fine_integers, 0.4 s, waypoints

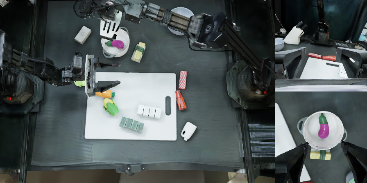R 189 79 139, 4 13 -99, 97 -26 0, 60. L 13 60 162, 3 -100 7, -99 -2 17, 60. Camera -281 -12 1048, 25 0 -97, -2 -100 -1
18939,7940,13926,-24207,-18641,-1664,5974,1281,5967,16158,12485,-10160,11359,6031

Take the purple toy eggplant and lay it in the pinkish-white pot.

18937,8031,14148,-24236,-18583,-1795,6099,1280,5977,16139,12499,-10211,11291,6100
